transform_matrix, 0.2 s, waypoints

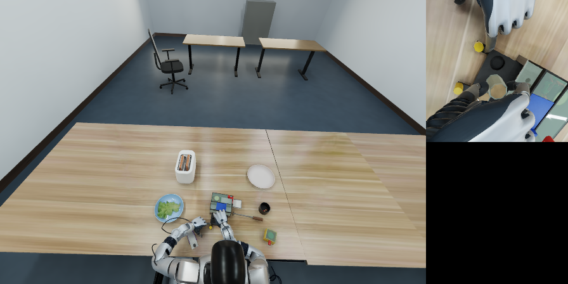R 277 21 84, 18 9 -98, 90 38 20, 24, tips 6 79 134, 7 117 134, -5 80 89, -20 82 88, -33 86 82. L 223 97 17, -30 -37 -88, 77 -63 1, 71, tips -11 58 136, -15 147 129, 7 81 87, 20 83 85, 34 87 79. Camera -50 65 1147, 68 1 -74, 6 -100 3
right matrix: -0.392 0.902 0.182 0.277 0.920 0.381 0.093 0.021 0.015 0.204 -0.979 0.084; gripper: 0.024; thumb: 0.006 0.079 0.134; index: 0.007 0.117 0.134; middle: -0.005 0.080 0.089; ring: -0.020 0.082 0.088; little: -0.033 0.086 0.082
left matrix: 0.560 0.773 -0.297 0.223 0.677 -0.634 -0.374 0.097 -0.477 0.009 -0.879 0.017; gripper: 0.071; thumb: -0.011 0.058 0.136; index: -0.015 0.147 0.129; middle: 0.007 0.081 0.087; ring: 0.020 0.083 0.085; little: 0.034 0.087 0.079

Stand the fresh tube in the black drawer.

right matrix: -0.398 0.897 0.194 0.281 0.917 0.388 0.089 0.034 0.004 0.213 -0.977 0.074; gripper: 0.010; thumb: 0.007 0.078 0.134; index: 0.007 0.118 0.135
left matrix: 0.560 0.773 -0.297 0.223 0.676 -0.634 -0.375 0.097 -0.478 0.009 -0.878 0.017; gripper: 0.072; thumb: -0.011 0.059 0.136
